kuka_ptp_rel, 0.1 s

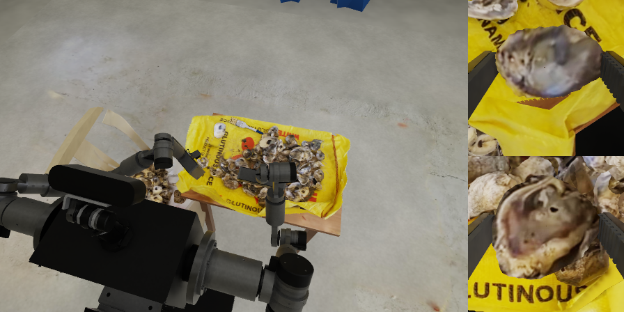R joints 136 -87 -100 -112 10 135 15, 389 -256 116, 36 1 -93, 1 -100 -1, 56. L joints -121 -116 151 -95 -8 116 -34, 387 8 107, 23 -16 -96, -58 -82 0, 55. Camera -84 -272 1069, 51 13 -85, 25 -97 0

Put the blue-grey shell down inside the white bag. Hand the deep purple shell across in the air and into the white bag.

R: PTP_REL {A1 0.38, A2 -1.20, A3 0.92, A4 1.57, A5 1.01, A6 -0.79, A7 -0.16}
R: GRIP(15.8)
L: PTP_REL {A1 0.90, A2 3.51, A3 -1.46, A4 -5.99, A5 -0.53, A6 1.77, A7 1.53}
L: GRIP(14.0)
